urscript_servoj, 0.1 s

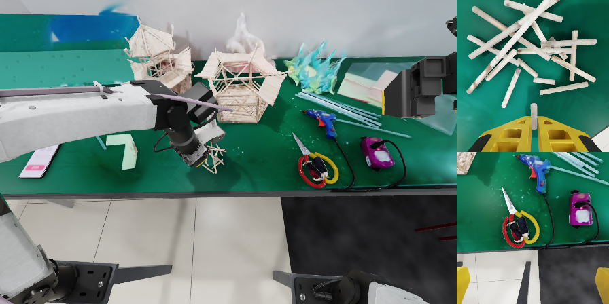R joints -13 77 98 -85 -5 -11, 271 -356 316, 45 -2 -89, -1 -100 2, 94. L joints -41 118 88 -54 0 6, 314 42 49, 8 -7 -99, -72 -69 -1, 3. Camera 60 -78 528, 50 5 -86, 5 -100 -3
servoj([-0.2185, 1.3407, 1.7079, -1.4760, -0.0794, -0.1958]) # right
rq_move(0) # right
servoj([-0.7091, 2.0672, 1.5404, -0.9395, 0.0061, 0.1014]) # left
rq_move(247) # left

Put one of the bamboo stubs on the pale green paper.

servoj([-0.6336, 2.0271, 1.4824, -0.9296, 0.0132, 0.1791]) # left
rq_move(255) # left
